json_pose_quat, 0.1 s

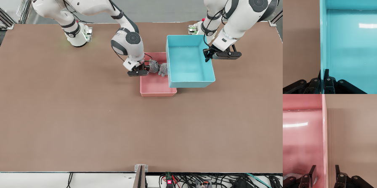R 369 1 83, 0 8 -100, 0 -100 -8, 38. L 363 403 244, 0 -7 -100, 1 -100 7, 3. Camera 826 24 936, -34 -2 -94, 0 100 -2
{"right": {"position": [0.369, 0.001, 0.083], "rotation": [0.041, -0.999, -0.002, -0.002], "gripper": 0.038}, "left": {"position": [0.363, 0.403, 0.244], "rotation": [0.034, 0.999, 0.003, 0.001], "gripper": 0.003}}

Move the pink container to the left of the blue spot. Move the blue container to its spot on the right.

{"right": {"position": [0.370, -0.025, 0.136], "rotation": [0.042, -0.999, -0.002, 0.002], "gripper": 0.078}, "left": {"position": [0.363, 0.397, 0.244], "rotation": [0.033, 0.999, 0.003, 0.001], "gripper": 0.000}}
